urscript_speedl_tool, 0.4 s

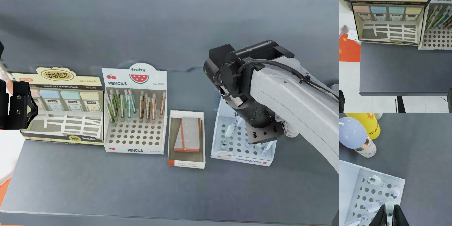R 218 530 321, 54 83 16, 8 13 -99, 9. L -272 382 265, 1 87 49, 100 -1 -1, 98. Camera 706, 0 83 56, 100 0 0

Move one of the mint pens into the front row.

speedl(in_tool([-0.002, 0.001, 0.000, 0.00, 0.00, -0.01]), a=5) # right
rq_move(255) # right
speedl(in_tool([0.000, 0.000, 0.000, 0.00, 0.00, 0.00]), a=5) # left
rq_move(0) # left
